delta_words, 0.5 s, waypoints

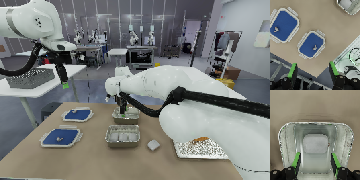R -75 523 690, 0 100 1, 8 -1 100, 66. L -355 243 552, 0 100 -1, 59 0 -80, 66. Camera 575, 0 44 90, 100 -1 0

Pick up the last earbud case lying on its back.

R right 80 up 101 near 13 tipnear 1 ccw 1 open 9 L right 134 down 55 near 28 tipaway 0 open 1
